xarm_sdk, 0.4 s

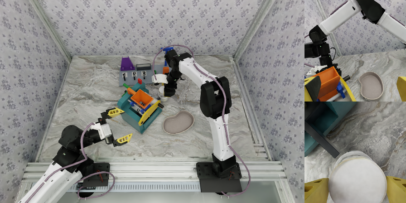R 417 -68 81, -2 34 -94, 99 10 2, 61. L 136 103 261, 35 -93 8, -89 -36 -28, 85. Camera -112 -3 855, 50 1 -86, 0 -100 -1
right.set_servo_cartesian([416.7, -68.1, 80.6, 179.1, -19.8, 96.3])
right.set_gripper_position(557)
left.set_servo_cartesian([136.4, 103.0, 260.6, -74.6, -73.2, -174.2])
left.set_gripper_position(780)

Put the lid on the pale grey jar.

right.set_servo_cartesian([414.1, -64.9, 73.4, 180.3, -20.2, 95.4])
right.set_gripper_position(177)
left.set_servo_cartesian([136.3, 103.0, 260.9, -74.4, -73.2, -174.3])
left.set_gripper_position(786)
